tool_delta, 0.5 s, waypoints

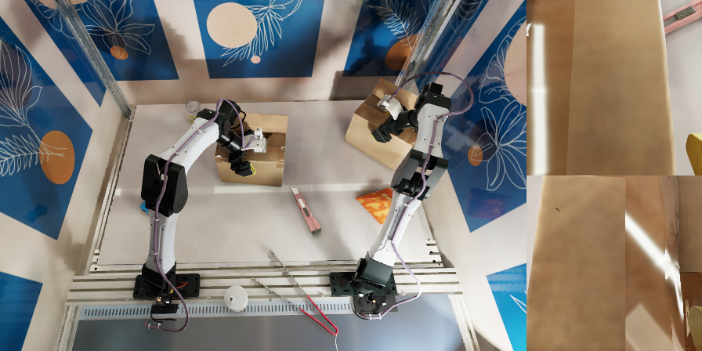R 413 860 698, -46 78 43, 64 -4 77, 92. L -39 861 554, 61 78 -8, -11 -2 -99, 92. Camera 998, -1 87 50, 100 1 0

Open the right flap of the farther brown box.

R522460469504504505501 L531534459496505497501
